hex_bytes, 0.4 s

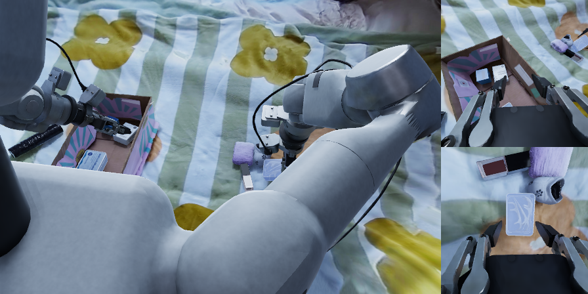R 175 955 755, 2 98 18, 9 -19 98, 73. L -251 884 833, 52 75 41, 76 -17 -63, 54. Camera 1006, 1 75 66, 100 -1 0

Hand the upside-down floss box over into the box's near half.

8078057F780C8077FE9A29229CF6D75685AA8C47A1
